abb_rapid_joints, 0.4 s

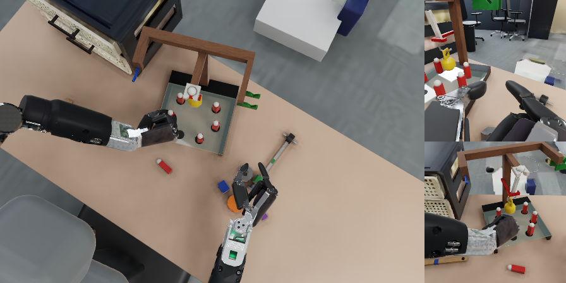R joints -14 -23 -5 -115 -19 33 -20, 419 -274 144, 90 40 -18, 40 -91 0, 24, tips 23 26 159, 9 59 150, -2 34 79, -16 33 80, -26 24 71. L joints -100 24 -106 -73 -55 25 -15, 478 -14 61, 86 -9 -50, -10 -99 0, 15, tips -23 30 159, -10 54 146, 2 34 81, 17 32 80, 27 23 72. Camera 226 -231 1097, 21 8 -97, 39 -92 1
T_ROB_R: MoveAbsJ [-14.1,-23.1,-4.7,-114.7,-19.4,33.2,-20.5], vmax, fine, tool0;
T_ROB_R: g_MoveTo 24.5;
T_ROB_R: Set_thumb [23.0,25.8,159.4];
T_ROB_R: Set_index [9.1,58.8,149.7];
T_ROB_R: Set_middle [-1.9,33.9,79.2];
T_ROB_R: Set_ring [-16.1,33.2,79.7];
T_ROB_R: Set_little [-25.7,24.4,71.3];
T_ROB_L: MoveAbsJ [-100.3,24.4,-106.3,-72.9,-55.0,24.6,-15.0], vmax, fine, tool0;
T_ROB_L: g_MoveTo 14.6;
T_ROB_L: Set_thumb [-23.5,29.9,158.8];
T_ROB_L: Set_index [-10.1,53.5,146.4];
T_ROB_L: Set_middle [1.5,33.8,80.7];
T_ROB_L: Set_ring [17.0,32.3,80.3];
T_ROB_L: Set_little [26.5,23.4,71.8];

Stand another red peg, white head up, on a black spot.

T_ROB_R: g_MoveTo 31.3;
T_ROB_R: Set_index [9.1,58.1,149.5];
T_ROB_L: MoveAbsJ [-100.2,24.3,-106.3,-72.7,-55.1,24.9,-14.9], vmax, fine, tool0;
T_ROB_L: g_MoveTo 31.2;
T_ROB_L: Set_thumb [-23.5,29.8,158.8];
